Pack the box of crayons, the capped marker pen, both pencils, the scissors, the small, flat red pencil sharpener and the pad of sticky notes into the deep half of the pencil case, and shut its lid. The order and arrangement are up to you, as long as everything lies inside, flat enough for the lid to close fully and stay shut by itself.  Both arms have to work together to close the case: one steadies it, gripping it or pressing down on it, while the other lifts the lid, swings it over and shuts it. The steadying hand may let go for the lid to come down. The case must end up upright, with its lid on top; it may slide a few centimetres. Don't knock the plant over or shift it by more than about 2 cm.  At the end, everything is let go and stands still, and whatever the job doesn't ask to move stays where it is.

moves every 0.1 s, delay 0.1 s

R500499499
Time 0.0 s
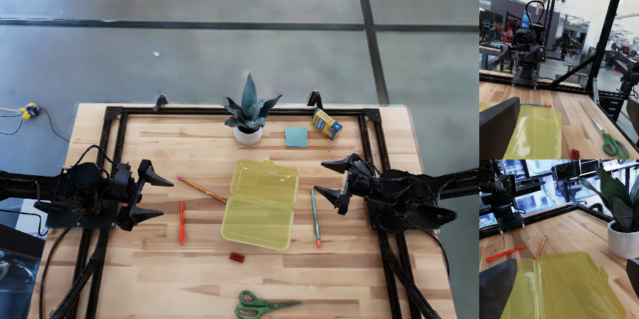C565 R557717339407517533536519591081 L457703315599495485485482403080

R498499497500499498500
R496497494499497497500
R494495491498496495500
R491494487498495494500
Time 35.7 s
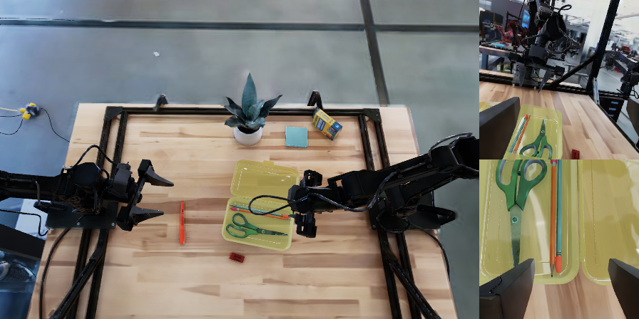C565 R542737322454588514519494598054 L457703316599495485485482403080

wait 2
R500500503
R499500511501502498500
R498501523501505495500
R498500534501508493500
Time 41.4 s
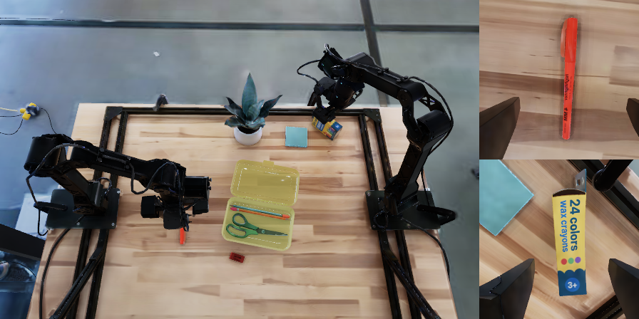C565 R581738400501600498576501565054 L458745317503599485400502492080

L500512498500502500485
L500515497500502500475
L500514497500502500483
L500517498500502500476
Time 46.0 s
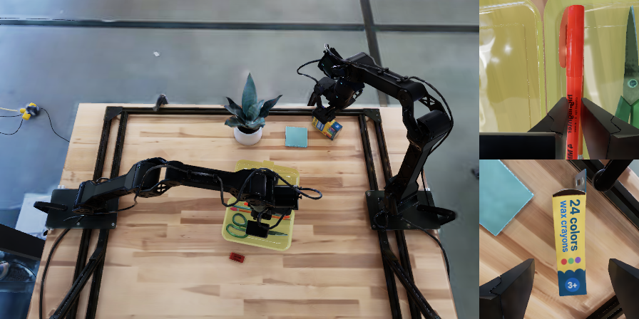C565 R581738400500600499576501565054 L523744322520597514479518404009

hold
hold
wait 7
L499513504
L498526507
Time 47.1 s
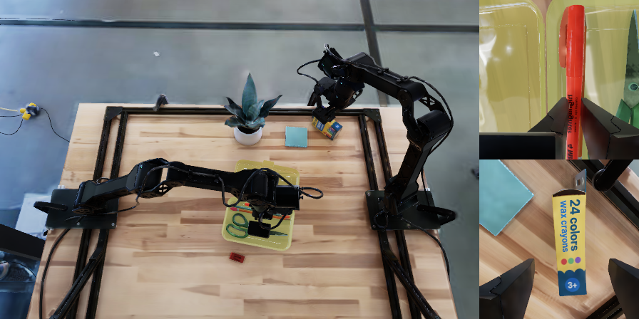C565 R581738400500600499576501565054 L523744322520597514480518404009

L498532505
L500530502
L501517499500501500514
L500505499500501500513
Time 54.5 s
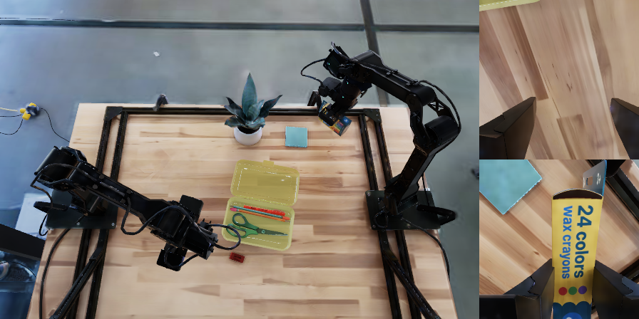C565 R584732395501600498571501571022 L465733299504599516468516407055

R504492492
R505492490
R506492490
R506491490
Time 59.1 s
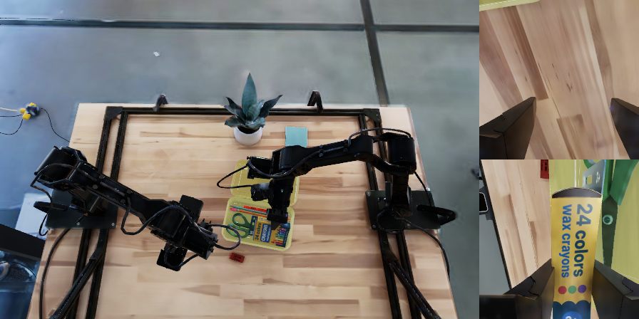C565 R529744307488574434516567572022 L465733299504599516468516407055

R499513500
R500512500
R500506500500500500540
R501504500501500499540
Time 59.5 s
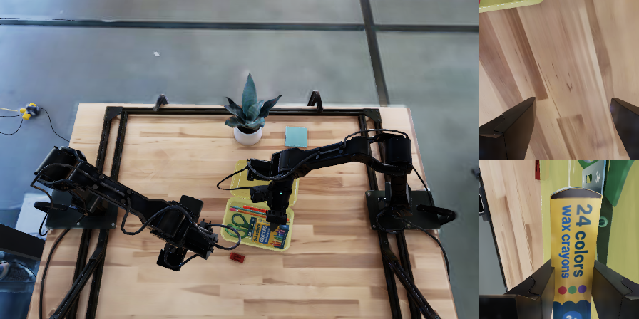C565 R529748306487573433515568572025 L465733299504599516468516407055

R502504500501500499540
R500500500500500500532
R500500500500500500518
R500500500500500500508
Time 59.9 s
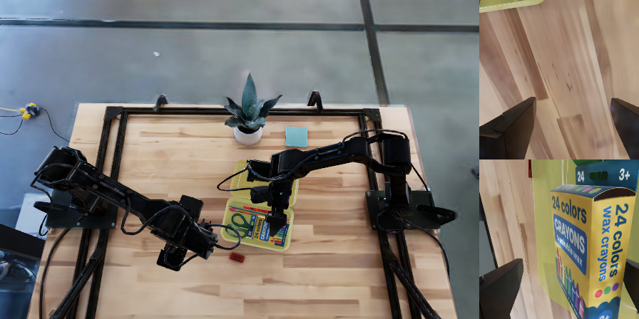C565 R529749307488574434516567573074 L465733299504599516468516407055

hold
hold
hold
R501502505
R502503509
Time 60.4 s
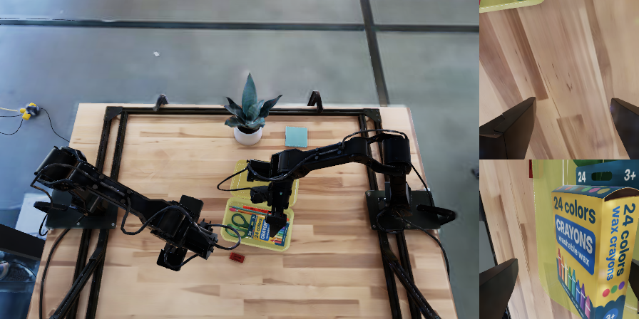C565 R529749307488574434516567572079 L465733299504599516468516407055

R502503511
R503497508
R502490507
R502487507
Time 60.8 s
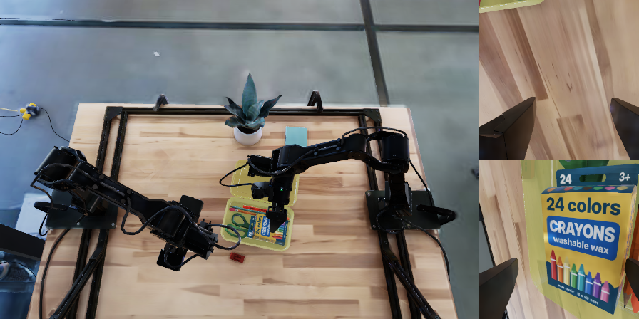C565 R530749310488574434516567572079 L465733299504599516468516407055

R501486504
R500485500
R500485500
R500486500
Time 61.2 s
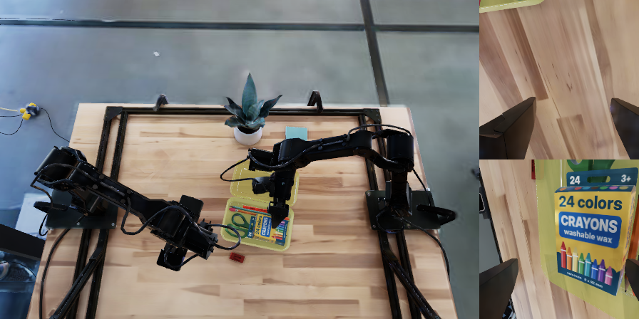C565 R530743312488574434516567572079 L465733299504599516468516407055

R500493500
R501498500
hold
hold
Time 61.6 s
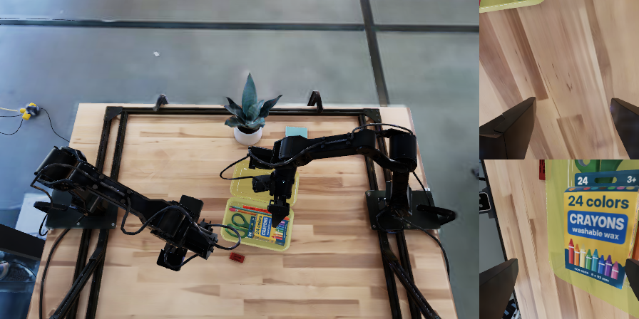C565 R530740312488574434516567572079 L465733299504599516468516407055

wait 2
R500501508502500501500
R503505529508501505500
R508509555516501509500
R517513575522501509500
R526514586525501508500
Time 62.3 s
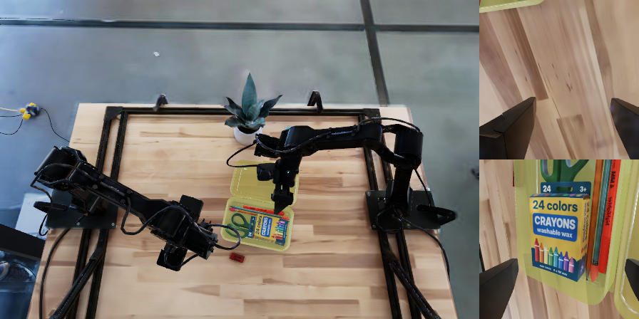C565 R533743327481581445512558581079 L465733299504599516468516407055

R535513585526501505500
R540511576524501501500
R538508558519500499500
R526504535512500499500
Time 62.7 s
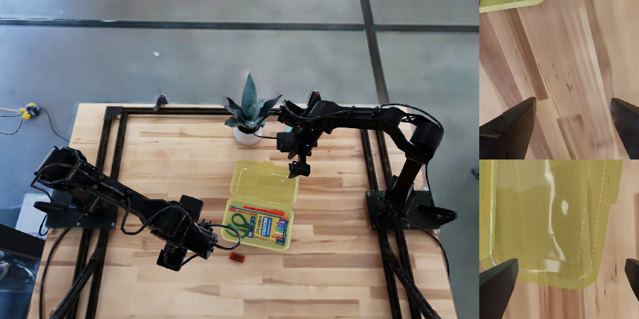C565 R546747359476593474510529595079 L465733299504599516468516407055

R511501514505500499500
R502499503
hold
hold
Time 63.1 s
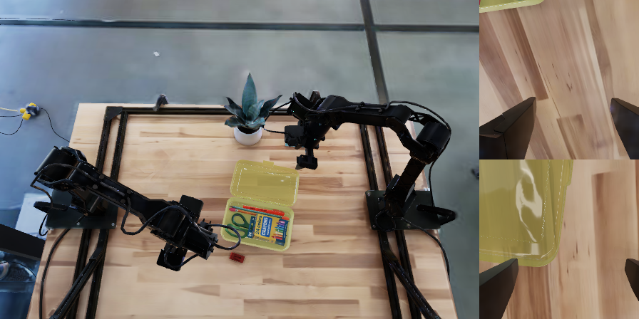C565 R551748365477595481509522597079 L465733299504599516468516407055

hold
R500500518504500499500
R504501557513499496500
R512500589519499493500
R515500578517499493500
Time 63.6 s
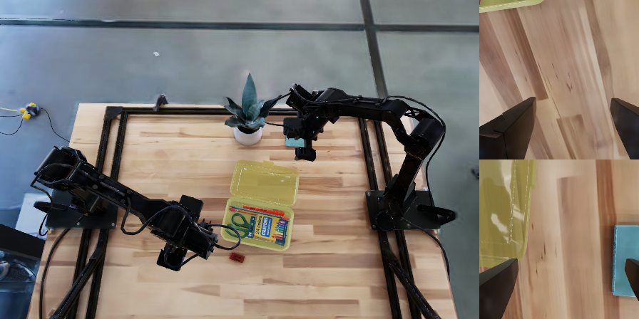C565 R552748379480598491509511599079 L465733299504599516468516407055

R509500538508500497500
R501501508
R499500500
hold
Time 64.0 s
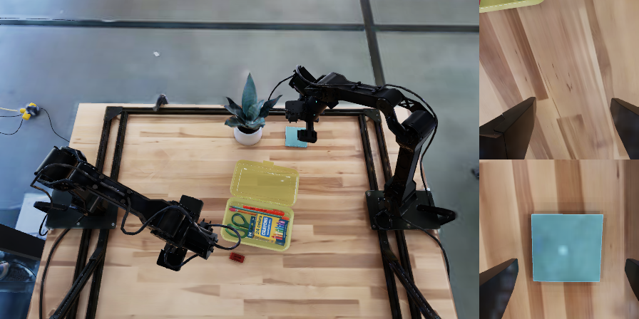C565 R555748394484599501509500600079 L465733299504599516468516407055

hold
R500507500
R500512500
R500516500
R500511500
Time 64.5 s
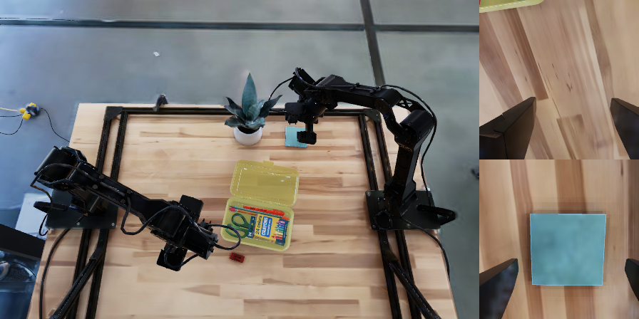C565 R555751394484599501509500600079 L465733299504599516468516407055

R500511500
R500513500
R499515500499501500500
R499514500
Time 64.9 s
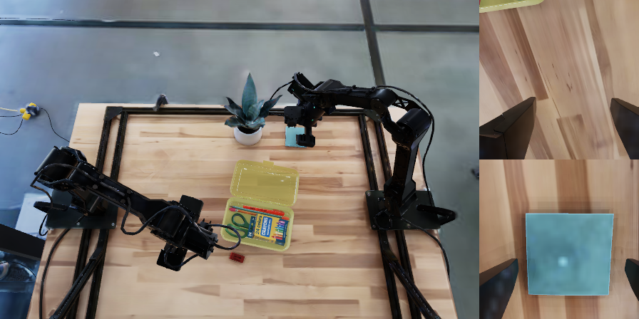C565 R555756394484599501509500600079 L465733299504599516468516407055

R500514501
R500515501
R500512500
R500506500500500500460
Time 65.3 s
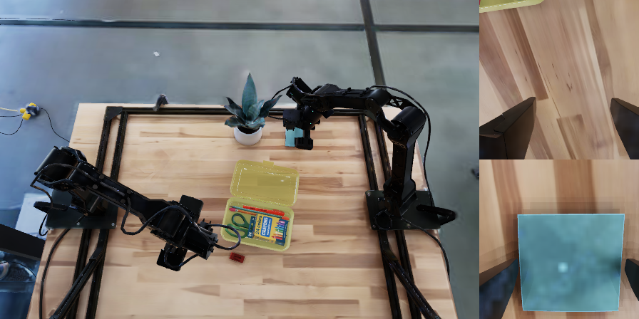C565 R555761394484599501510501600079 L465733299504599516468516407055

R501501500500500500460
R500500500500500500460
R499500500500500500460
R500501500500500500460
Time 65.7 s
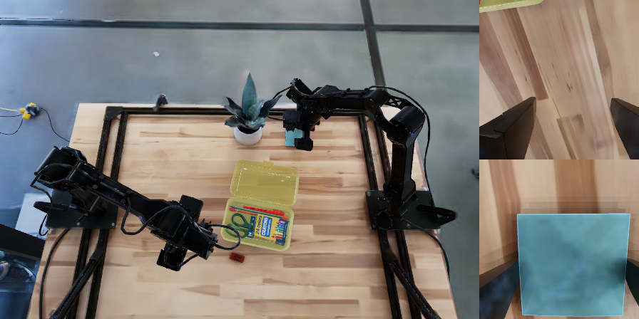C565 R555762394484599501510501600075 L465733299504599516468516407055

R501494501
R500488500
R499484500
R499484501
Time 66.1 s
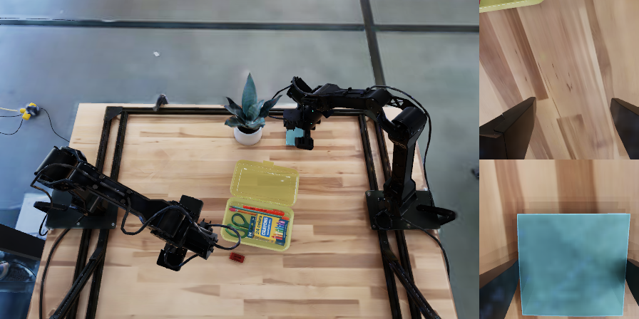C565 R555759394484599501510501600075 L465733299504599516468516407055

R500484500
R499490500
R500491500
R500488500
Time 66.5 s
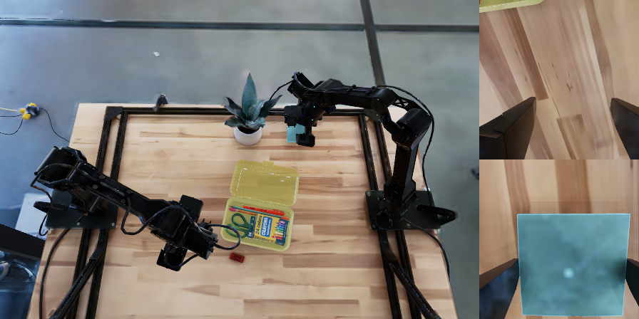C565 R555754394484599501510501600075 L465733299504599516468516407055

R500485501
R500485501
R500490500
R500496500
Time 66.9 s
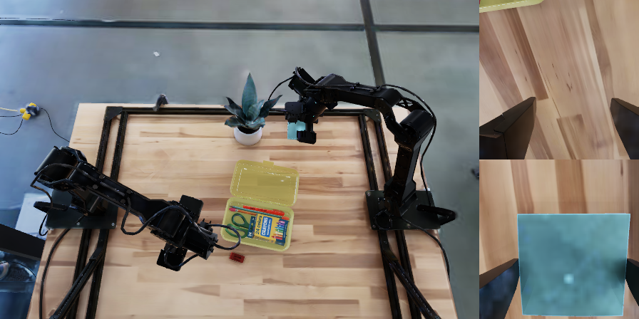C565 R555749394484599501509501600075 L465733299504599516468516407055

hold
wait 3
R498496491
R495490468500500499490
R494484443499501498490
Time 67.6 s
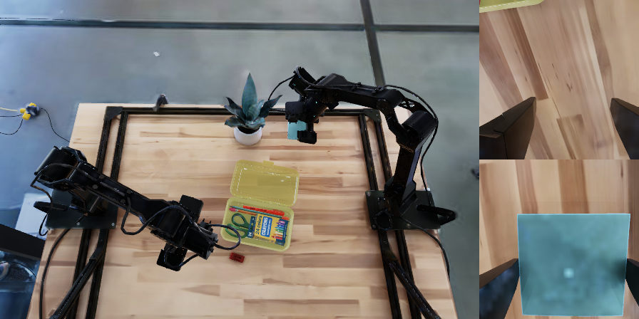C565 R555747391484599501510501600075 L465733299504599516468516407055

R498483431499502498490
R505487437499503499490
R507493458
R504497482
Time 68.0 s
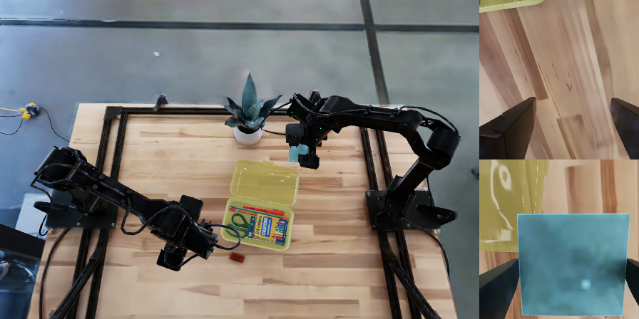C565 R554741367486599501512501599075 L465733299504599516468516407055

R502500498
R500500501
hold
hold
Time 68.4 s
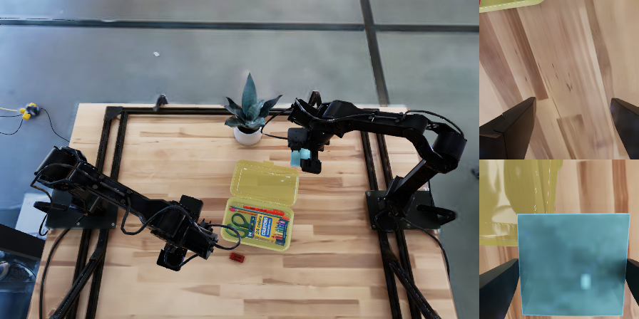C565 R555740365486599501513501599075 L465733299504599516468516407055

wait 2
R496500499
R483499494
R464498485500501500490
R449499475500503500490
R439500463500503500490
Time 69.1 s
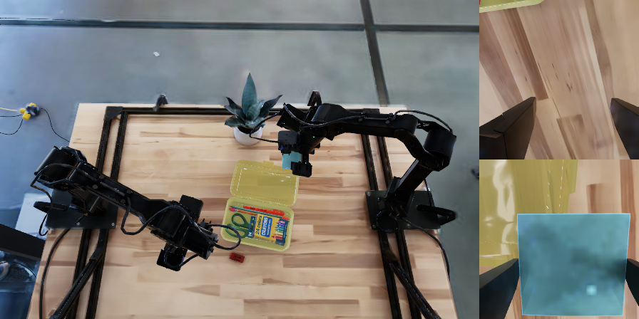C565 R545740361486599501513501599075 L465733299504599516468516407055

R434502451500503500490
R434505439500503501490
R440509430500503501490
R450510427499503502490
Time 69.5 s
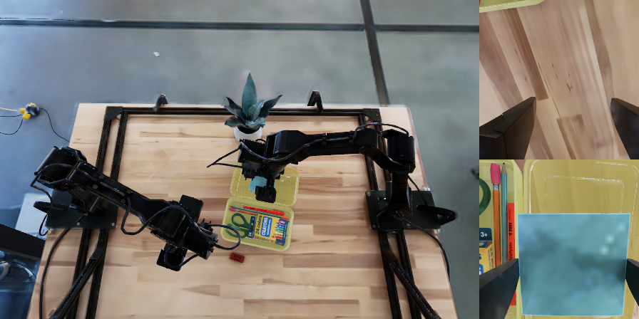C565 R516743336486599502517500598075 L465733299504599516468516407055

R462511432499502502490
R475510446
R486507466500501501490
R495503487
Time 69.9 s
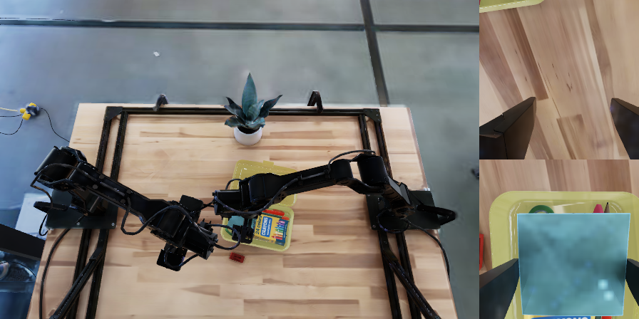C565 R506747315485599502519501598075 L465733299504599516468516407055

R499500498
hold
hold
hold
